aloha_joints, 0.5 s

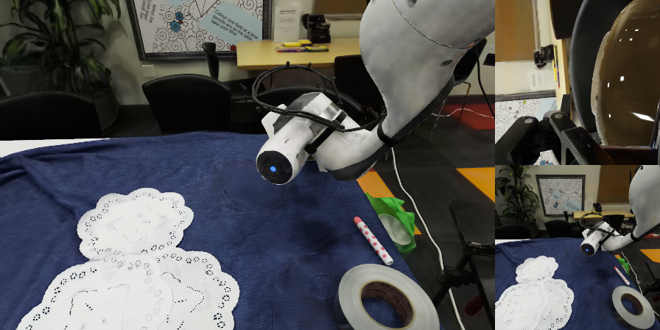R joints 19 55 -37 -104 -69 127 56, 568 -375 131, -6 -98 -19, 4 19 -98, 62. Camera 502 354 479, 27 -78 -56, -95 -32 -2
[0.325, 0.961, -0.649, -1.812, -1.212, 2.209, 0.986, 0.70]

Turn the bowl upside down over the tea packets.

[0.204, 0.900, -0.559, -1.830, -1.123, 2.356, 0.870, 0.99]
